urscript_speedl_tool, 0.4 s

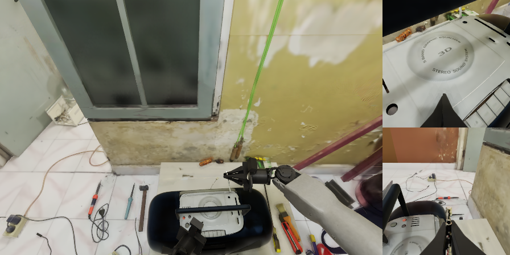R 132 677 338, -99 14 9, 9 -3 100, 6. L 32 822 199, 50 48 72, 82 -1 -57, 0. Base. Camera 1035, -1 76 65, 100 1 0

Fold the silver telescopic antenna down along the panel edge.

speedl(in_tool([-0.023, -0.019, 0.101, 0.01, -0.69, -0.11]), a=5) # right
rq_move(249) # right
speedl(in_tool([0.000, 0.000, 0.000, 0.00, 0.00, 0.00]), a=5) # left
rq_move(255) # left
set_base([0.000, 0.000, 0.000])
